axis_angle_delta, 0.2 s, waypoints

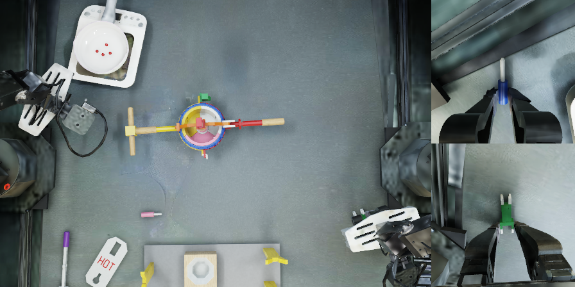R -113 -325 15, -1 0 -100, -31 95 1, 21. L 143 355 14, 0 0 -100, 88 -47 0, 10. Camera 0 7 849, 7 0 -100, 0 -100 0

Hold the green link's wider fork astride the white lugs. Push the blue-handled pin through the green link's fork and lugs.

right position: 0.0 0.0 0.0; rotation: -0.65 0.04 -0.76 0.1; gripper: 1.1
left rotation: -0.74 -0.67 0.05 0.1; gripper: 0.0
